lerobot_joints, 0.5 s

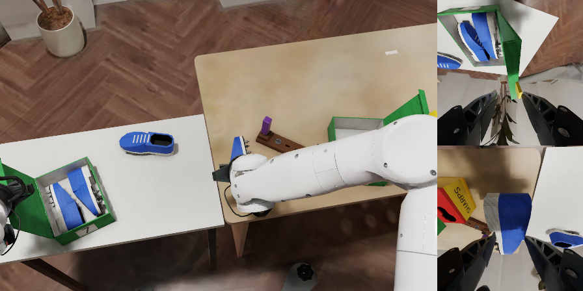R joints 16 -72 -45 -103 -27 10 49, 489 -53 108, 56 -3 -83, -2 100 -5, 50. L joints -15 9 21 -111 69 -36 -37, 453 480 230, 65 20 -74, -28 96 2, 44. Camera 41 62 1051, 48 -6 -88, -13 -99 0
{"right_j1.pos": 16.5, "right_j2.pos": -72.1, "right_j3.pos": -44.9, "right_j4.pos": -102.9, "right_j5.pos": -26.9, "right_j6.pos": 10.0, "right_j7.pos": 49.4, "right_grip.pos": 63, "left_j1.pos": -14.9, "left_j2.pos": 8.7, "left_j3.pos": 20.9, "left_j4.pos": -111.3, "left_j5.pos": 68.9, "left_j6.pos": -36.0, "left_j7.pos": -36.7, "left_grip.pos": 56}

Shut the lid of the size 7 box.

{"right_j1.pos": 23.6, "right_j2.pos": -61.9, "right_j3.pos": -50.1, "right_j4.pos": -109.0, "right_j5.pos": -29.7, "right_j6.pos": 6.4, "right_j7.pos": 47.9, "right_grip.pos": 11, "left_j1.pos": -12.5, "left_j2.pos": -1.6, "left_j3.pos": 23.7, "left_j4.pos": -117.1, "left_j5.pos": 69.3, "left_j6.pos": -30.3, "left_j7.pos": -51.0, "left_grip.pos": 56}
